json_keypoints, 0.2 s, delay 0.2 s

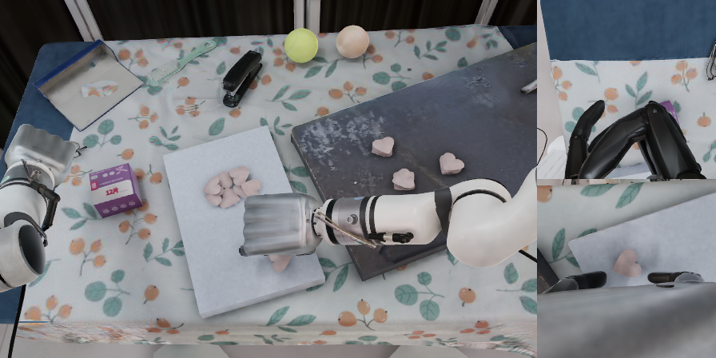R 301 61 51, -4 1 -100, 0 100 1, 45, tips -14 92 126, -24 130 141, -27 82 85, -45 82 84, -55 84 61. L 371 417 105, -13 11 -99, 99 -2 -13, 53, tips 31 87 125, 48 131 135, 39 81 78, 58 80 75, 65 81 53. Camera 21 16 740, 50 8 -86, 4 -100 -7
{"right": {"points": [306.6, 60.5, 170.9, 301.5, 28.8, 50.8, 301.2, 93.5, 51.2], "thumb": [-14.0, 92.2, 126.1], "index": [-24.3, 129.9, 140.6], "middle": [-26.6, 81.6, 85.1], "ring": [-45.2, 82.2, 84.1], "little": [-55.0, 83.7, 61.5]}, "left": {"points": [386.3, 403.6, 223.1, 406.6, 416.3, 100.0, 334.4, 417.7, 109.8], "thumb": [31.5, 86.6, 124.5], "index": [48.2, 130.5, 134.7], "middle": [38.9, 81.2, 77.9], "ring": [58.3, 79.9, 75.3], "little": [64.7, 80.9, 52.5]}}

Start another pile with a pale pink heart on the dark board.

{"right": {"points": [305.7, 61.8, 169.9, 300.6, 30.3, 49.8, 300.2, 94.8, 50.2], "thumb": [-13.9, 92.5, 125.7], "index": [-24.3, 129.4, 140.5], "middle": [-26.6, 81.6, 85.0], "little": [-55.0, 83.6, 61.6]}, "left": {"points": [386.2, 403.8, 223.1, 407.9, 416.4, 99.9, 333.1, 418.1, 110.0], "thumb": [31.3, 87.1, 124.0], "index": [48.2, 129.9, 134.7]}}
